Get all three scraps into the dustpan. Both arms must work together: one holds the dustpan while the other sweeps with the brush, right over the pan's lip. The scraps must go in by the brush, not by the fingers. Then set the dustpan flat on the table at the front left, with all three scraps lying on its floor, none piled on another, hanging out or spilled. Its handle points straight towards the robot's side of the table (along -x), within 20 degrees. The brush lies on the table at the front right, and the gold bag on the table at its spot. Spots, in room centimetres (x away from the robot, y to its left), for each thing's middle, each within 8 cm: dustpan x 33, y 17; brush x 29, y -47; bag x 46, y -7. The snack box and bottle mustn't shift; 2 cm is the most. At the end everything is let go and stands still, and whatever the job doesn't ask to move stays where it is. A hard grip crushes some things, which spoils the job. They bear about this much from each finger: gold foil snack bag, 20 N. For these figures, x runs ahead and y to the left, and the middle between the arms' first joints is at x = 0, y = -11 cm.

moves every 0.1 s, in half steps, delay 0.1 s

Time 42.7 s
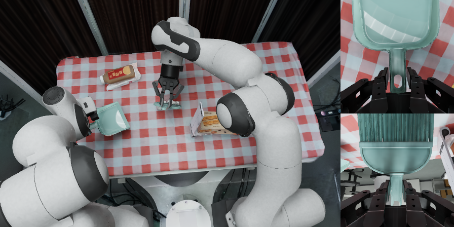C569 R490761356483554418598499480021e553672318 L408777337501600501543500410031e439633260

R507464541475548512490 L548512536502508500490
R519476547475552512490 L559516540500508500490
R527488548475554514490 L563518545500506498490
R529496548477554516490 L563518549500504498490
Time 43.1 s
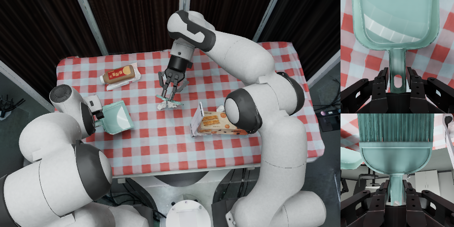C569 R493755362464546419591500459021e560671319 L413778340500600502539501408031e441634263

R527500548479554516490 L560516551500504498490
R527500548479554516490 L558516550500504500490
R527500546481556517490 L558516550500504498490
R531498544483556517490 L560514551500504498490
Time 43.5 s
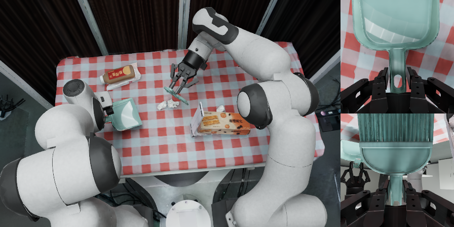C569 R500755370441534427578500437021e569671320 L421780346500600501535501406031e445635268

R535498543485556517490 L561516549500504498490
R539496541485556519490 L559516548
R543496539487556519490 L553522544500502498490
R545496537488554521490 L547526540
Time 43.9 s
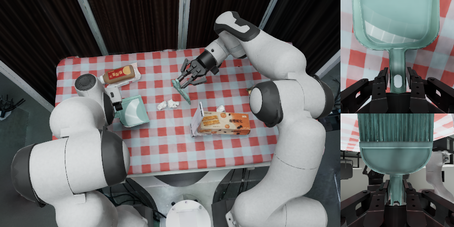C569 R507755377421524444558499418021e577670319 L429782351500600501531501405031e448637273

R530498524495540516490 L532520528
R519514515499530514490 L522522522
R505528510501524512490 L515520517500498498490
R497534510501522510490 L513518515
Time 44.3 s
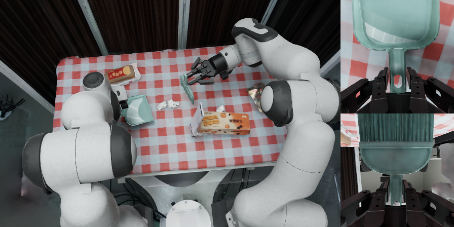C569 R514755381410516459541498409021e583667317 L433786354499600500530501405031e451639278

R493530510501518510490 L513512515
R495528510501514508490 L511510515
R495526512503512508490 L511508513
R495528516503512508490 L509508513
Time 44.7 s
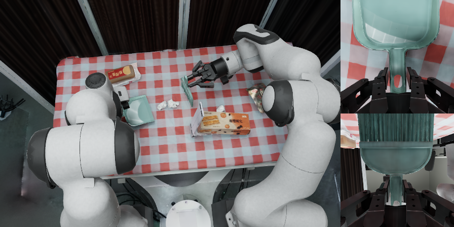C569 R514759380408515464536498407021e583667317 L433789354499600500531500405031e452640281

R493528516503510508490 L509508513
R493530516503510508490 L507508513
R493532516503510510490 L507510513
R493528516503510510490 L505506512
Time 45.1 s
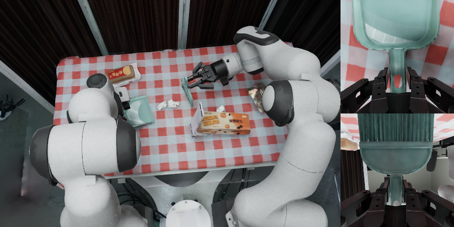C569 R514761380407515466534498406021e584668317 L434790355499600500531500405031e452641282

R493524516503508508490 L505504512
R493518516503508508490 L505502510
R493514516503508508490 L505502510
R493512516503508508490 L507502511
